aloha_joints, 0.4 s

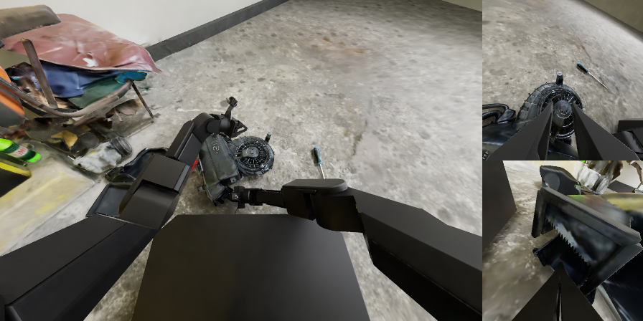R joints -32 3 104 -36 -21 7 -32, 415 98 41, 11 90 -43, 97 -1 23, 0. L joints 31 -8 -21 62 37 -36 -46, 652 14 287, 38 -75 -54, -76 -59 28, 30. Torso joints 328. Base. Camera 218 25 751, 50 0 -87, -1 -100 0
[0.544, -0.135, -0.363, 1.088, 0.644, -0.629, -0.811, 0.30, -0.550, 0.057, 1.813, -0.625, -0.366, 0.123, -0.557, 0.00, 0.328, 0.000, 0.000, 0.000]

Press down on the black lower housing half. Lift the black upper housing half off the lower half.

[0.503, -0.135, -0.431, 1.147, 0.517, -0.526, -0.901, 0.91, -0.550, 0.057, 1.813, -0.625, -0.366, 0.123, -0.557, 0.00, 0.328, 0.000, 0.000, 0.000]
